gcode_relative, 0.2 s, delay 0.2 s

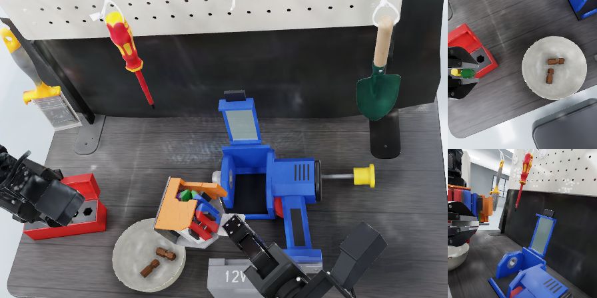R 430 -49 165, 72 67 -17, 1 -27 -96, 7. L 460 253 122, 5 -7 -100, -93 35 -7, 13. Camera 154 -200 856, 49 23 -84, 12 -97 -19

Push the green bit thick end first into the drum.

T1 G91 G1 X0.0 Y0.0 Z0.0 A0.0 B0.0 C0.0 S0.0
T2 G91 G1 X-9.9 Y-0.9 Z-3.2 A3.3 B-0.7 C-7.3 S6.1
